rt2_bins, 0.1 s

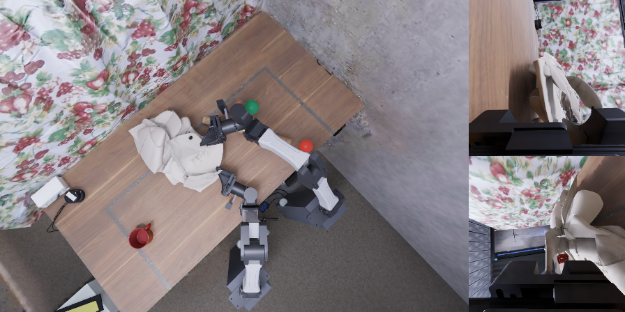R 559 -20 236, 49 85 -19, -13 -14 -98, 10. L 466 -4 77, 93 37 1, 0 -4 100, 55. Camera 312 47 1230, 13 -12 -98, -69 -73 0

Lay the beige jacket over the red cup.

0 128 128 128 128 128 128 255 128 128 128 128 128 128 53
